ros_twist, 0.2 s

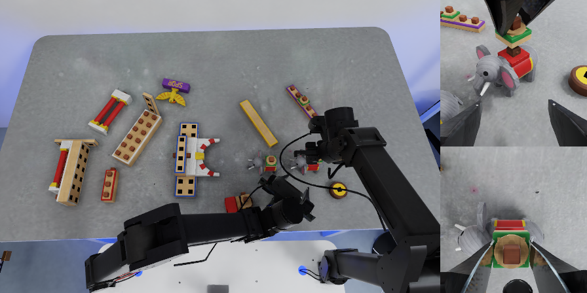R 305 -291 98, 27 0 -96, 0 -100 0, 30. L 232 -229 67, 68 -59 -43, -65 -76 1, 61. Camera 5 -8 847, 41 0 -91, -1 -100 0

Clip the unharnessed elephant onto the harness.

right_twist: {linear: {x: 0.001, y: 0.001, z: -0.012}, angular: {x: 0.00, y: 0.00, z: 0.00}}
right_gripper: {position: 0.000}
left_twist: {linear: {x: 0.000, y: 0.000, z: 0.000}, angular: {x: 0.00, y: 0.00, z: 0.00}}
left_gripper: {position: 0.061}
